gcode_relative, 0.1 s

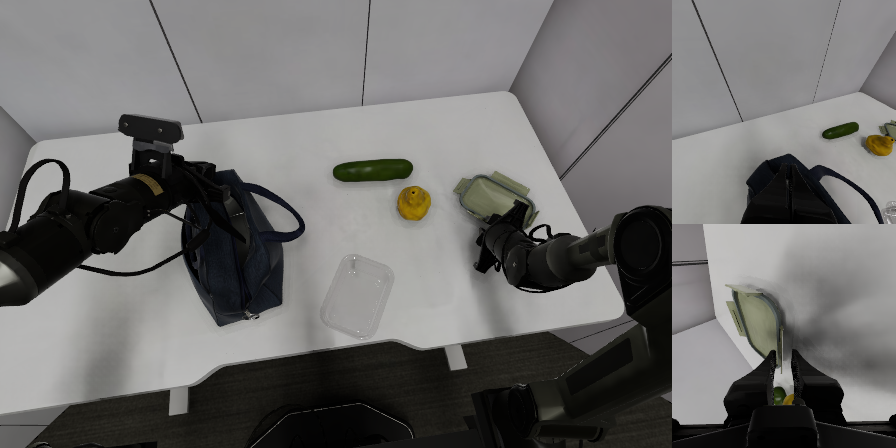R 328 -374 30, 69 -17 -71, -56 50 -66, 17. L 393 126 219, 73 -34 -60, -42 -91 0, 0. Camera 18 -28 688, 47 -6 -88, -13 -99 0

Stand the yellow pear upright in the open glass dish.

T1 G91 G1 X-4.8 Y2.1 Z7.7 A-0.4 B0.1 C0.6 S18.3
T2 G91 G1 X-0.1 Y0.5 Z-0.6
